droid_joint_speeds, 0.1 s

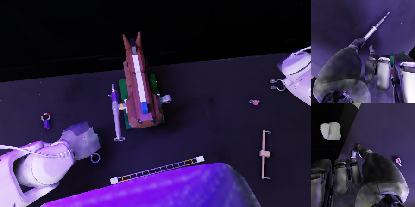R joints 101 -33 -71 51 -75 3 -11, 546 -511 41, -13 -55 -82, -97 24 0, 0, tips -41 -89 187, -40 -96 192, -27 -77 97, -7 -80 92, 12 -87 82. L joints 81 -60 -20 106 -148 9 -1, 410 197 44, 29 26 -92, 70 -71 2, 23, tips -46 75 188, -44 111 193, -27 81 96, -7 82 90, 12 88 79. Camera 173 13 798, 42 -6 -91, -13 -99 0

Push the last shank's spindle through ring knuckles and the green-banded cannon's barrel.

[0.00, 0.00, 0.00, 0.00, 0.00, 0.00, 0.00, 1.00, 0.000, 0.000, 0.000, 0.000, 0.000, 0.000, 0.000, 0.000, 0.000, 0.000, 0.000, 0.000, 0.000, 0.000, 0.000, 0.06, 0.02, -0.12, 0.05, -0.04, 0.04, -0.08, 0.73, 0.000, 0.000, 0.000, 0.000, 0.000, 0.000, 0.000, 0.000, 0.000, 0.000, 0.000, 0.000, 0.000, 0.000, 0.000]
